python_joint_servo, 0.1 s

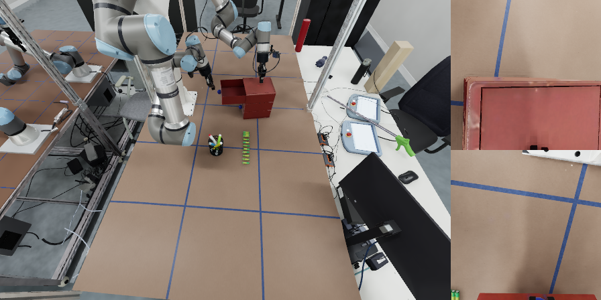R joints 10 -56 128 -113 79 -106, 282 -81 220, 30 4 -95, -15 99 0, 16. L joints -46 -145 -75 -115 -128 -81, 596 -12 232, 6 -42 -90, 14 -89 43, 8. Camera 431 -1133 1009, -4 58 -82, 100 6 0
right.servo_j([0.177, -0.984, 2.226, -1.971, 1.382, -1.849])
right.gripper.move(0.016)
left.servo_j([-0.805, -2.534, -1.313, -2.011, -2.236, -1.414])
left.gripper.move(0.008)

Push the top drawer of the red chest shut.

right.servo_j([0.173, -1.015, 2.182, -1.897, 1.379, -1.846])
